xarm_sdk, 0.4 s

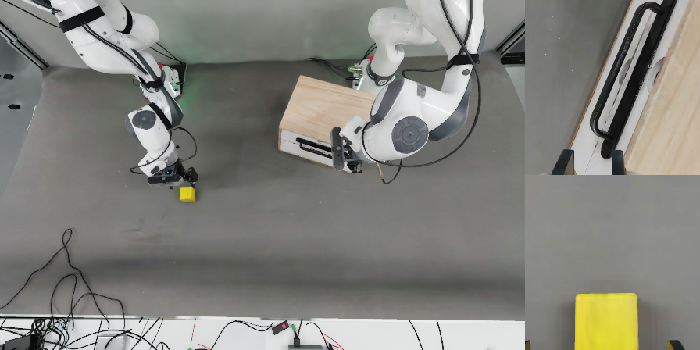R 520 -332 93, 29 1 -96, 6 -100 1, 83. L 469 277 272, -33 -6 -94, -94 -8 33, 23. Camera 823 27 1040, -34 -4 -94, 0 100 -4
right.set_servo_cartesian([520.4, -331.6, 93.5, 179.5, -17.0, 3.5])
right.set_gripper_position(844)
left.set_servo_cartesian([469.2, 277.5, 272.5, 160.5, -1.7, -84.7])
left.set_gripper_position(237)

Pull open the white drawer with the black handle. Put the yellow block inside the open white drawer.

right.set_servo_cartesian([519.8, -330.7, 90.1, 179.5, -17.0, 3.5])
left.set_servo_cartesian([463.2, 240.7, 242.9, 158.7, -5.5, -99.5])
left.set_gripper_position(240)
